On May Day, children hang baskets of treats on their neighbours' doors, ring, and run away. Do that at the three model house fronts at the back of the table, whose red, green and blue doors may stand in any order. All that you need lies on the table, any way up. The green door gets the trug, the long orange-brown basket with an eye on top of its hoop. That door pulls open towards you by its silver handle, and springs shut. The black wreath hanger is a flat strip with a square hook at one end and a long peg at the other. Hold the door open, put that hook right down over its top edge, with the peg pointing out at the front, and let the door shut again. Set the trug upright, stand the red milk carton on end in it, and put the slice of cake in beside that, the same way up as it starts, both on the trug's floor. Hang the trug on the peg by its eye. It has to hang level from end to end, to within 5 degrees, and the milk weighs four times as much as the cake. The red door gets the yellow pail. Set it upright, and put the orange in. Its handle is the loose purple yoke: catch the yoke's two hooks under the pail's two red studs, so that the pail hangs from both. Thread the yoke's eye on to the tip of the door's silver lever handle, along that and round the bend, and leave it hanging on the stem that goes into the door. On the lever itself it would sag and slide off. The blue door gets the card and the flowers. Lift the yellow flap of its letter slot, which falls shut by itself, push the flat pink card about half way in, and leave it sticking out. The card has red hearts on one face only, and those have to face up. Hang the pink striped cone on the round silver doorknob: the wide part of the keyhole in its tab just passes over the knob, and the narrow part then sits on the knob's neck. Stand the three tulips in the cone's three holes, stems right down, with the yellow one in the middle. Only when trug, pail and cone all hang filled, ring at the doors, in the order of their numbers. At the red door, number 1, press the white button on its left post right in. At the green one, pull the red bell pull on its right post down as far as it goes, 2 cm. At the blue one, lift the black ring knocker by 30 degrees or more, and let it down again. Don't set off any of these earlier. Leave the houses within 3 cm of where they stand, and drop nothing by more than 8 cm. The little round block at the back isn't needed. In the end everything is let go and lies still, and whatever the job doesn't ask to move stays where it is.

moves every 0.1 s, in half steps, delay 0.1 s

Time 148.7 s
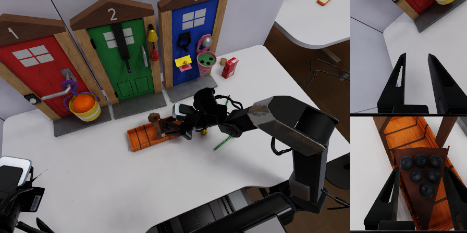C561 R490658325413550501501500600046 L418604276468552579583556497028

R502514505494500498490
R502510505
R500504504
hold
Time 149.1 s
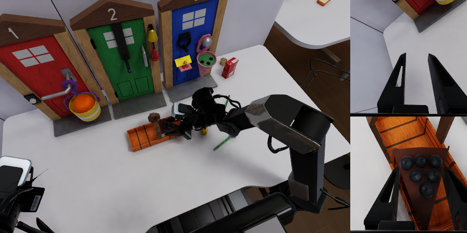C561 R490661325414552500501503600046 L418604276468552579583556497028

hold
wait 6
R500500500500500500514
R500500500500500500513
R500500500500500500511
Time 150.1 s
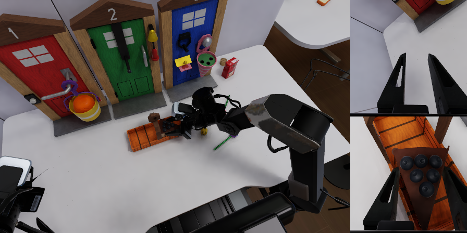C561 R490660325414551500502503600052 L418604276468552579583556497028

hold
hold
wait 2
R520490499 L520498508501512498500
R538480498 L540496518500526496500
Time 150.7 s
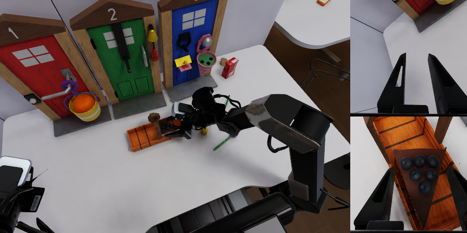C561 R490660326414551499501504600058 L419604276469552580583556496028

R556466501 L566492529499542493500
R561458503 L580490537497550490500
R560462522504508502519 L595486543497560486500
R560468539504514502519 L603486549497564486500
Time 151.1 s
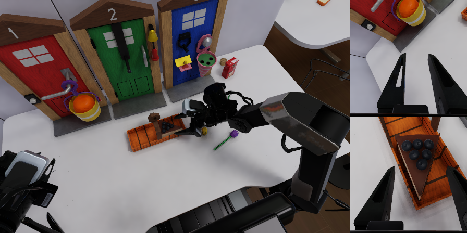C561 R500655327414551501503503600066 L436603283504554584581548466028

R569476563502522501510 L604486551497566486500
R580476578502528501500 L607486550498568484500
R590474593502532501500 L603486549498564484500
R593472596504534502500 L600488547497562486500
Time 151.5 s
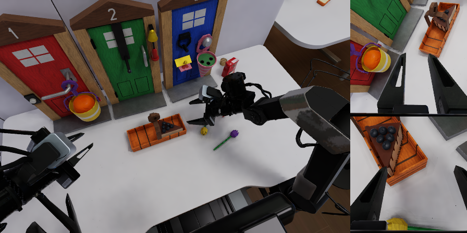C561 R514651341415551515519503598076 L457599292547551572561539431028

R593478600503534499500 L587490542496554488500
R593482600503534499500 L572492536497544490500
R593498600503536499500 L554492526499534493500
R594516599503536499500 L542492519500526496500
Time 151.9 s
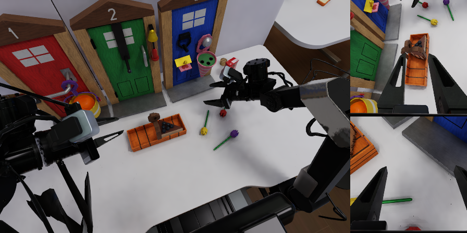C561 R530648358420550532538502593076 L471598298570548553541534415028

R593534596500534500500 L521496511501512498500
R593542596498534499500 L507498503
R590546593498532499500
R586544587498530499500
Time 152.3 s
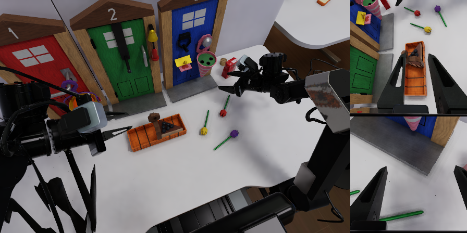C561 R547652376429549550558500582076 L475598300574548547534533412028

R574540573498526499500
R563536562498522499500
R544528546498516499500
R533522535498512499500
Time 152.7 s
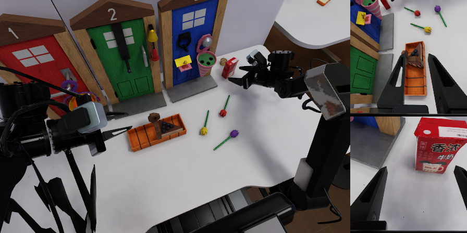C561 R560657389438549561570500571076 L475598300574548547534533412028

R517514518500506500500
R508508507
R502504501
hold
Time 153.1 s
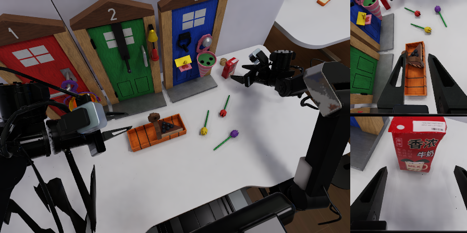C561 R563659393440549563573500569076 L475597300574547547534533412028

hold
R484512508497492497500
R470518516497486497500
R464522520496484498500
R473518508498488499500
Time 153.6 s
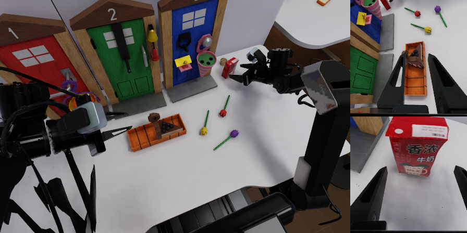C561 R560660395438550560570500572076 L475597300574547547534534412028

R479518509498494499500
R481514510498496499500
R478514511498494499500
R483512506
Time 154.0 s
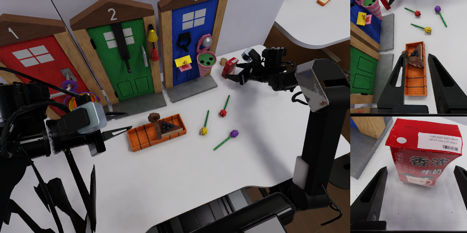C561 R557663398436551558567500574076 L475597300574547547534534412028

R484512507
R484510507
R484510507
R484510507
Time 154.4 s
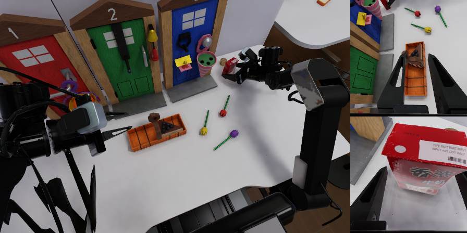C561 R555664399435551557566500575076 L475597300574547547534534412028

R488508504500500500460
R491504501500500500460
R494500498500500500460
R496500498500500500460
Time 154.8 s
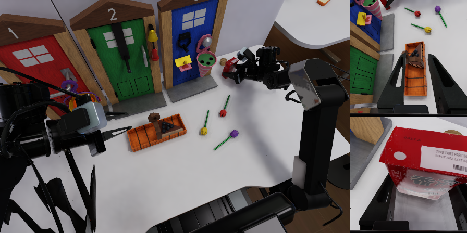C561 R554665400435551557566500575051 L475597300574547547534534412028

R494500498500498500460
R496498500500498500460
R496500498
R496502498
R496500498
hold
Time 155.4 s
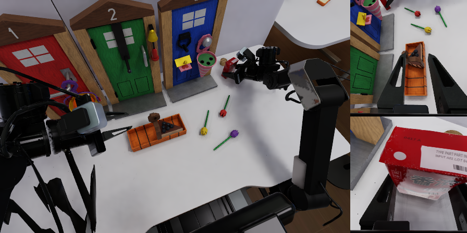C561 R554665400435551557566501575051 L475597300574547547534534412028

hold
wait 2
R503478499 L481502494499488502500
R505456498 L461504489500476504500
R497440490502498501490 L433506473501458507500
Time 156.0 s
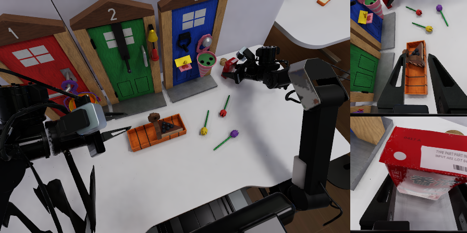C561 R554665400435553555566502575051 L473598300572548550537534414028

R491422490507494503490 L416510463501446509500
R481430466511488505490 L401514451502438512500
R476446447511484505490 L394516448502434512500
R466460415509476506490 L390518447502430512500
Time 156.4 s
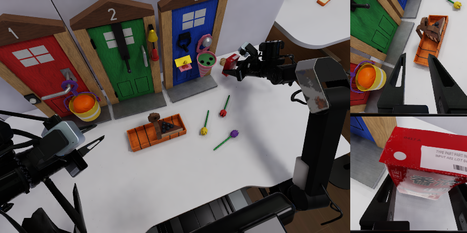C561 R551657395432551552562502579051 L456599293544551574564540434028

R458462396509470506490 L390518447502430512500
R452460383510466508490 L396516447502434512500
R453458377511466509490 L399516450502436512500
R454458375511466511490 L413514458501444509500
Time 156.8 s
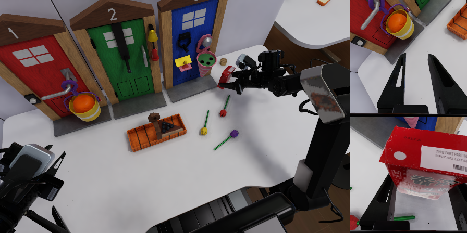C561 R542653371419547535541503591051 L431602282494552585584549476028

R452458375511466511490 L426514464501452507500
R451462376511466511490 L446512474500466504500
R450462374511464511490 L460510477500474504500
R444470378509464510490 L477506488499486502500
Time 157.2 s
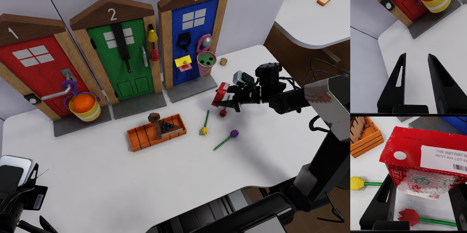C561 R532649347410541516519502598051 L420604277470550581584554498028

R441476381508466512490 L493504495
R426492390506464511490
R417508395505464509490
R410518397503462508490
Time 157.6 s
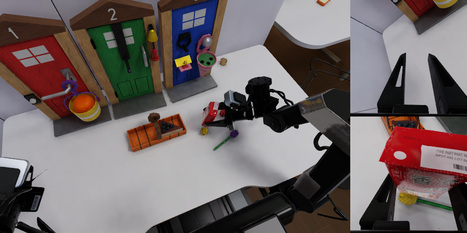C561 R521647328407536499499499600051 L419604276468550581584554500028

R408524398503462508490
R408524398501462507490
R407524395501460509490
R411522401501462509490
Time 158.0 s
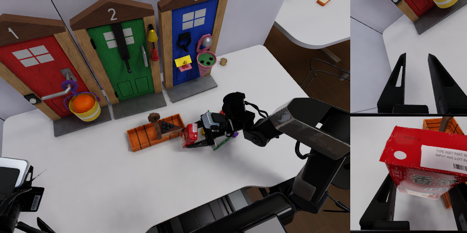C561 R504651308408531476474497596051 L419604276468550581584554500028

R415524407501464509490
R427520419499470508490
R437518431500474506490
R455512451500480504490
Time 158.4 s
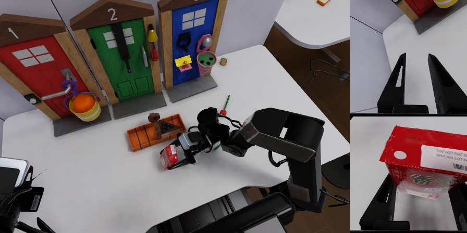C561 R487655290415526454452496588051 L419604276468550580584554500028

R465508464500484504490
R481502484498492504490
R491498494
R497494501
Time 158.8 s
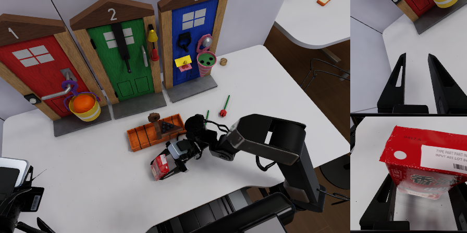C561 R483657285418525449446497584051 L419604276468550580584554500028

R498490504
R498490504
R498490504
R498492504
R499494502
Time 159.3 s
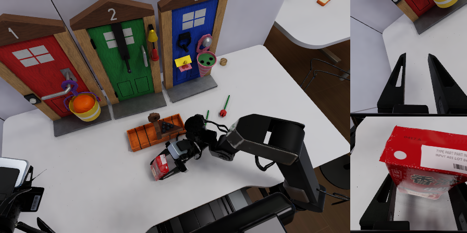C561 R483657285418525448446496584051 L419604276468550580584554500028

R500496500
R500496500
hold
hold
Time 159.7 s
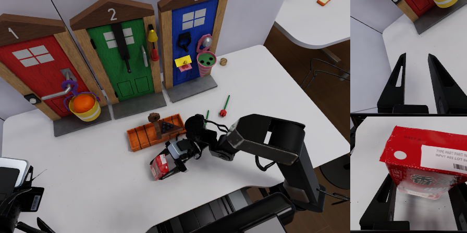C561 R483656285418524448446496584051 L419604276468550580584554500028

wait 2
R501510503
R503518503
R502524505
R504526506
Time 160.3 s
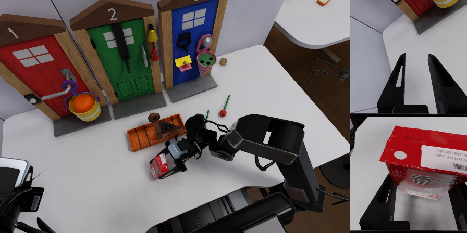C561 R483657285418523448446494584051 L419604276468550580584554500028

R504526506
R504524502
R500524500
R500520500
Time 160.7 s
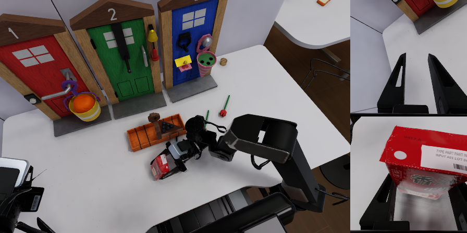C561 R483660285418523448446495584051 L419604276468550580584554500028

R500516500
R500510500
R500508500
R500506500
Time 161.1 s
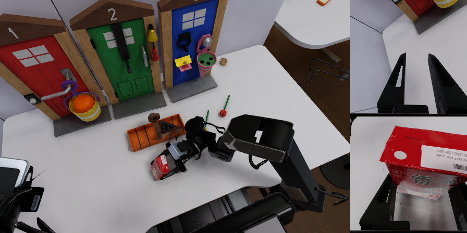C561 R483661286418523448446495584051 L419604276468550580584554500028

R502506501
R503506499
R500504500
hold
hold
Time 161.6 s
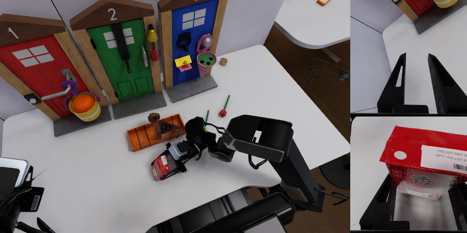C561 R483662285418524448446496584051 L419604276468550580584554500028

hold
hold
R501500498500502500522
R500500500500502500522
R501498498502500501518
